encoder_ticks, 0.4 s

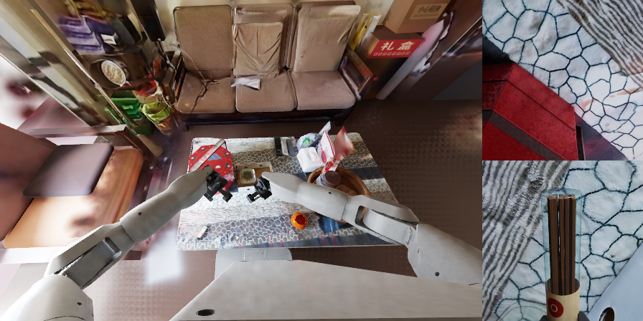R joints -35 -29 79 81 38 -21 65, 452 -50 118, 1 0 -100, 83 56 1, 14. L joints 21 46 -54 -99 -46 3 77, 441 203 207, 0 1 -100, -76 65 1, 86. Torso joints -350. Base. Camera 158 59 997, 52 1 -86, -1 -100 -2
1647,1715,2944,2971,2475,1812,2790,14,2285,2568,1429,922,1525,2087,2921,86,-350,0,0,2048

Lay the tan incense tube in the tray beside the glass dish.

1630,1740,2925,2895,2454,1837,2789,8,2285,2568,1429,922,1525,2087,2921,86,-350,0,0,2048
